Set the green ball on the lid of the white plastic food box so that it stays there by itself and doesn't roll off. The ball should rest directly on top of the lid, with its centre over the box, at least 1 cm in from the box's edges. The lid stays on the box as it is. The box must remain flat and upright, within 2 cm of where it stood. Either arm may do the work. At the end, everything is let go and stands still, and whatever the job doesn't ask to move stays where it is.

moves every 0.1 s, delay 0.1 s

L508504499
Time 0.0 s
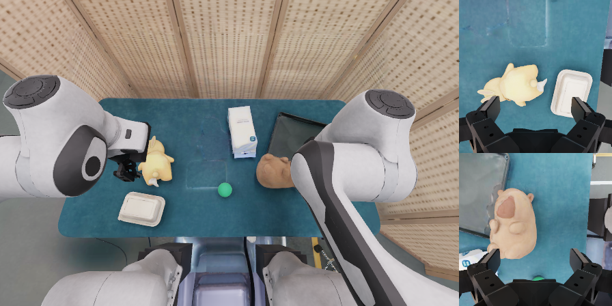C568 R562642290500600497496497400085e558555174 L435637297502600505499505400085e434556175

L517509497
L528515496
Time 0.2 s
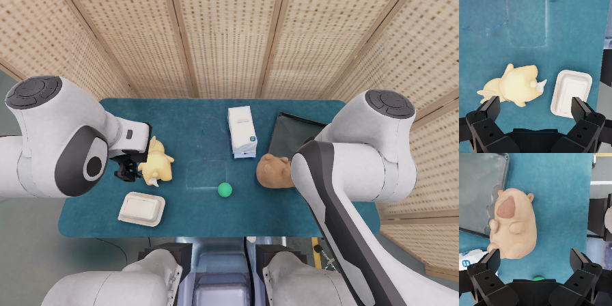C568 R562642290500600497496497400085e558555174 L438638296502600504499504400085e434556175

L532517495
L532517495500500500500
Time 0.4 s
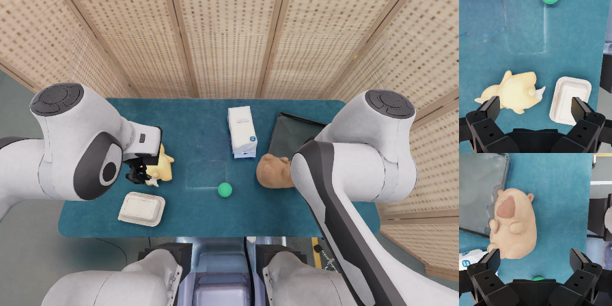C568 R562642290500600497496497400085e558555174 L445641295502600504499504400085e433556175

L532517496
L532518497499500500500
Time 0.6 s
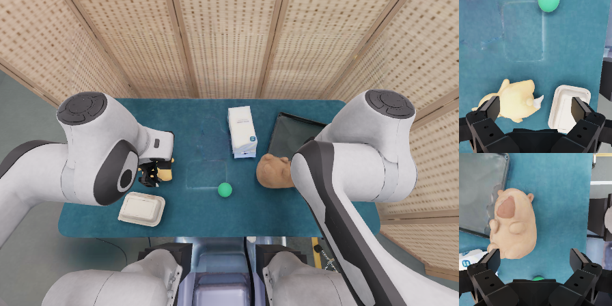C568 R562642290500600497496497400085e558555174 L451645294501600504499504400085e433556176

L532519497
L531519496
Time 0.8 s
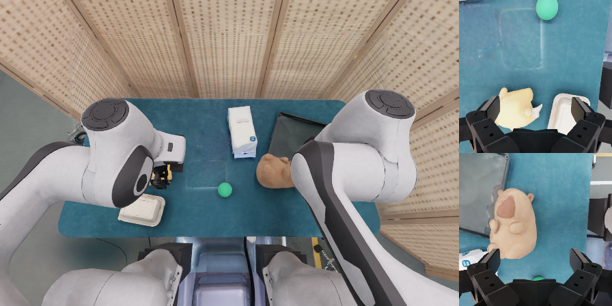C568 R562642290500600497496497400085e558555174 L459650293501600503499503400085e433554178

L531519496
L531520496499499500500
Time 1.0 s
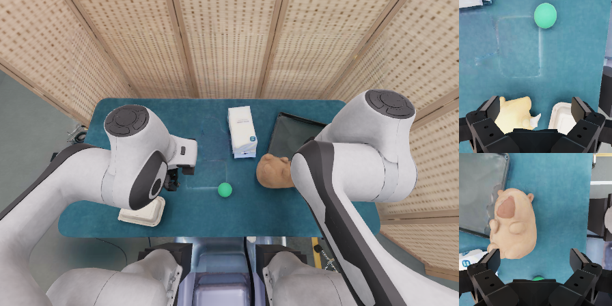C568 R562642290500600497496497400085e558555174 L464652292501600503499503400085e434554180

L531521496
L530522497
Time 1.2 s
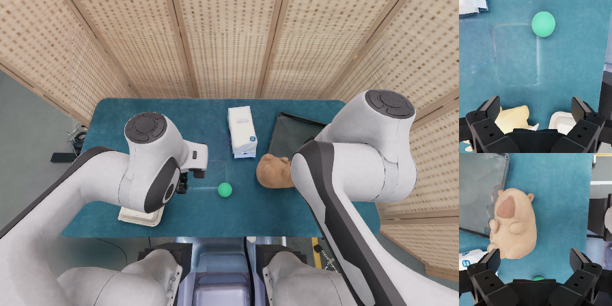C568 R562642290500600497496497400085e558555174 L470657291501600502499502400085e434552183

L530521497
L529523496
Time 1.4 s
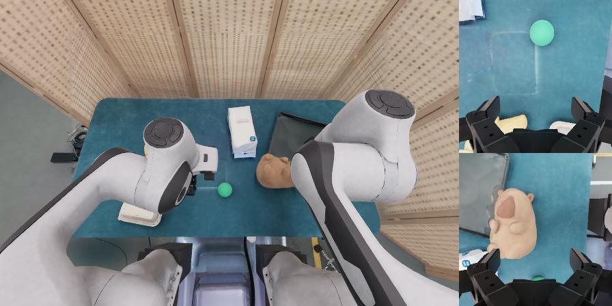C568 R562642290500600497496497400085e558555174 L477662290501600502499502400085e436551188

L529524496499500500500
L528524497
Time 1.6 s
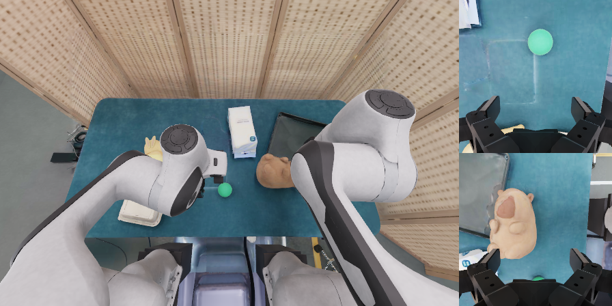C568 R562642290500600497496497400085e558555174 L482666289501600502499502400085e437550191

L527526498
L525527498
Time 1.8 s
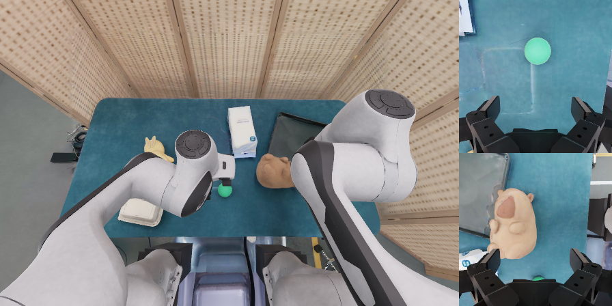C568 R562642290500600497496497400085e558555174 L487671289501600501499501400085e439549197

L523528497499500501500
L514516499
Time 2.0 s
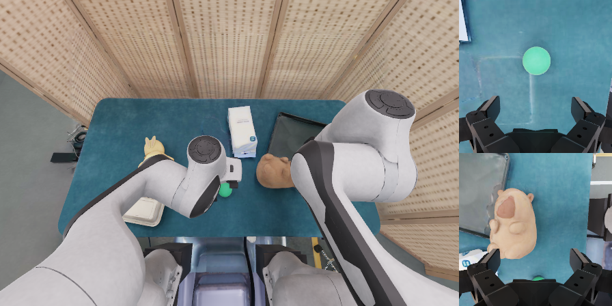C568 R562642290500600497496497400085e558555174 L492677287500600501499501400085e441548203

L510514501
L506514501
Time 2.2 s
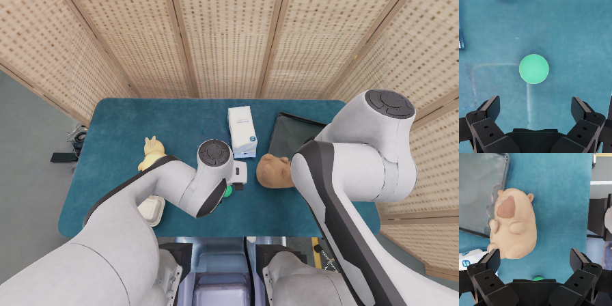C568 R562642290500600497496497400085e558555174 L494678288500600500499500400085e443548207

L508520499
L508518500
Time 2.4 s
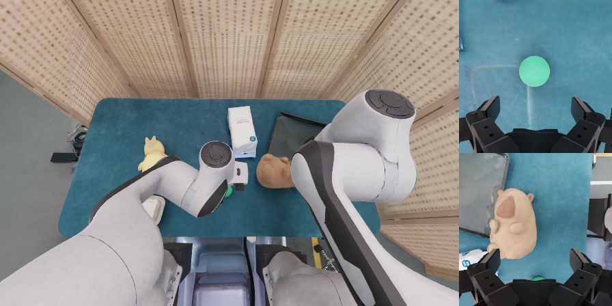C568 R562642290500600497496497400085e558555174 L495683287500600500499500400085e444548210

L505511502
L504507500
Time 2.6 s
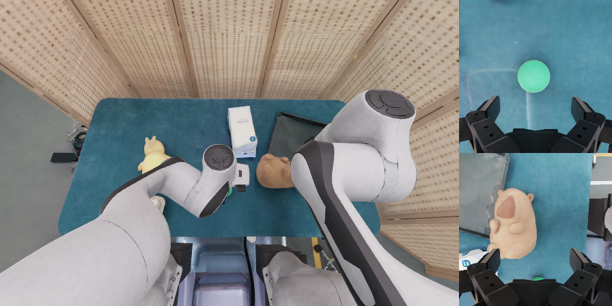C568 R562642290500600497496497400085e558555174 L496685287500600500499500400085e445548213

L503506500
L501507501
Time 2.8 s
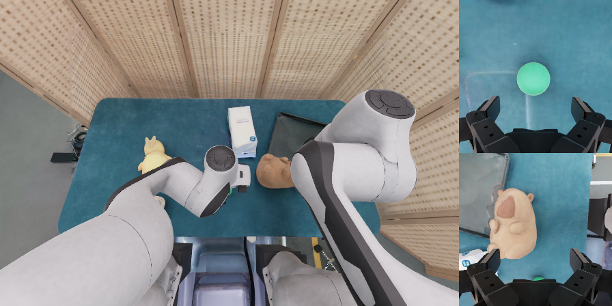C568 R562642290500600497496497400085e558555174 L497686287500600500499500400085e445548215

L501509501
L501509501
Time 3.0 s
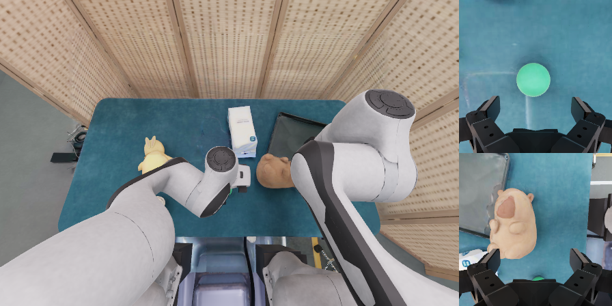C568 R562642290500600497496497400085e558555174 L497688287500600500499500400085e446548216

L501508500
L501505501
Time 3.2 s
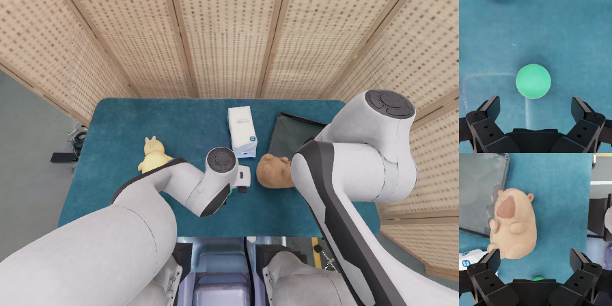C568 R562642290500600497496497400085e558555174 L497689287500600500499500400085e446548218

L500503501
hold
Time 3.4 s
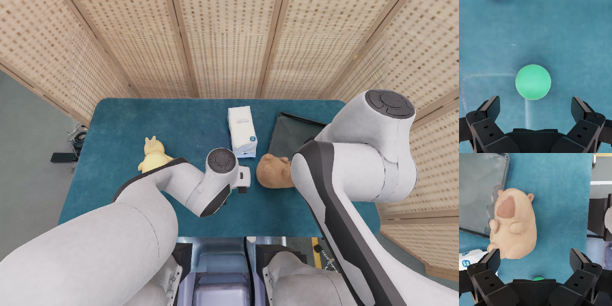C568 R562642290500600497496497400085e558555174 L497690287500600500499500400085e446548219

hold
hold
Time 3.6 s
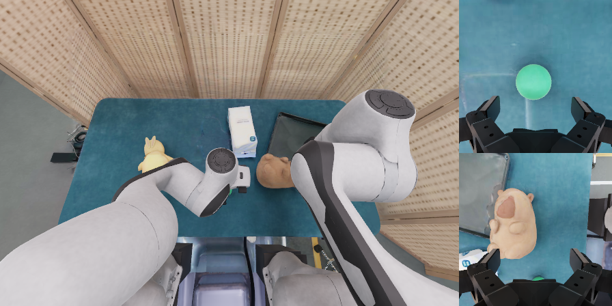C568 R562642290500600497496497400085e558555174 L497690287500600500499500400085e446549219

hold
L502509501
L504518503
L504527503
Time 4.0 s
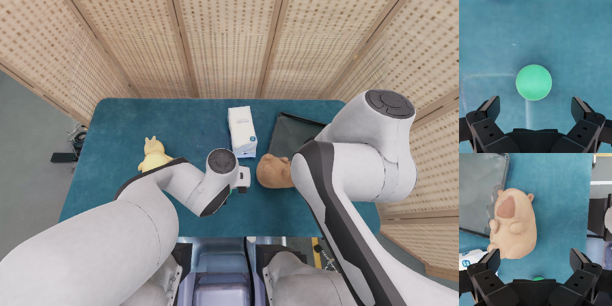C568 R562642290500600497496497400085e558555174 L498693287500600500499500400085e447549223

L503526503
L501521502
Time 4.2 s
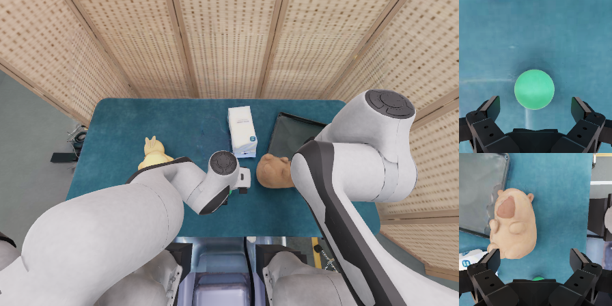C568 R562642290500600497496497400085e558555174 L498699288500600500499500400085e448551230

L500512501
L500510501
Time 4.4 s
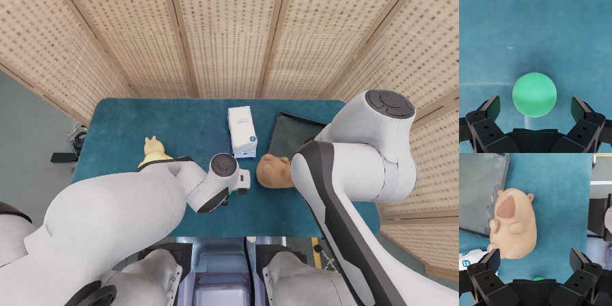C568 R562642290500600497496497400085e558555174 L498702288500600500499500400085e448552234

L500509501
L501511500
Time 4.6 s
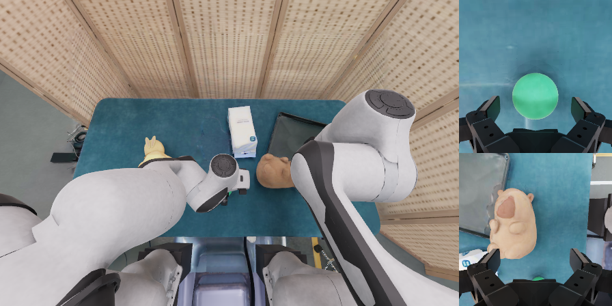C568 R562642290500600497496497400085e558555174 L498704288500600500499500400085e448553237

L500509501
L500506501
